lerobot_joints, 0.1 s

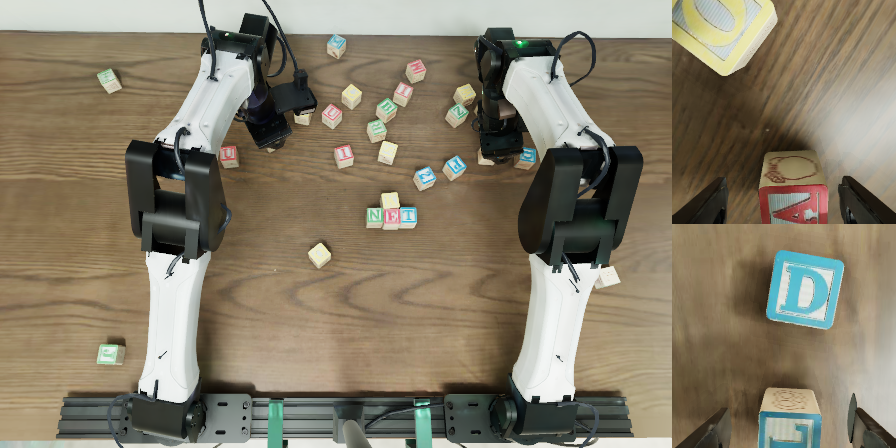R joints 2 141 120 -71 18 93, 471 -289 45, -2 -31 -95, -100 1 2, 53. L joints -11 147 130 -68 6 53, 505 142 33, 7 -11 -99, -90 -44 -2, 53. Camera 62 34 787, 32 -2 -95, 0 -100 2
{"right_j1.pos": 1.6, "right_j2.pos": 140.7, "right_j3.pos": 120.3, "right_j4.pos": -71.2, "right_j5.pos": 17.5, "right_j6.pos": 93.0, "right_grip.pos": 53, "left_j1.pos": -10.5, "left_j2.pos": 146.8, "left_j3.pos": 130.1, "left_j4.pos": -68.1, "left_j5.pos": 5.9, "left_j6.pos": 53.4, "left_grip.pos": 53}

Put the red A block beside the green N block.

{"right_j1.pos": -0.7, "right_j2.pos": 136.1, "right_j3.pos": 117.9, "right_j4.pos": -69.4, "right_j5.pos": 8.0, "right_j6.pos": 80.9, "right_grip.pos": 54, "left_j1.pos": -10.4, "left_j2.pos": 146.8, "left_j3.pos": 129.4, "left_j4.pos": -68.5, "left_j5.pos": 5.7, "left_j6.pos": 53.0, "left_grip.pos": 54}
